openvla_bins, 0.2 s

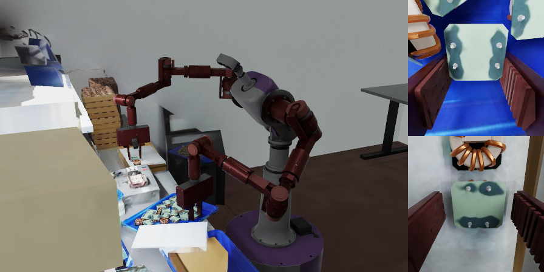R -359 107 2023, 1 94 33, -92 14 -36, 48. L -34 325 1594, 2 93 37, 70 -27 66, 35. Base. Head 0 55. Camera 873, 0 -94 -34

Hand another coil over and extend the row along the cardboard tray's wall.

128 128 128 128 128 128 134 128 128 128 128 128 128 75 128 128 128 128 128
